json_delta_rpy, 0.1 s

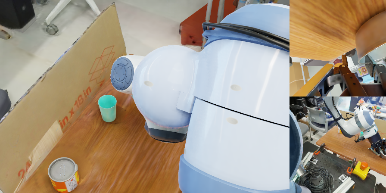R 488 -267 50, -16 -74 -66, 84 -44 30, 36. Camera 232 411 798, 34 -57 -75, -86 -51 0

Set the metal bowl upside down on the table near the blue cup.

{"arm": {"position": {"x": 0.1, "y": 0.1, "z": 0.4}, "rotation": {"roll": -0.1, "pitch": 0.1, "yaw": -0.1}, "grip": 0.40}}
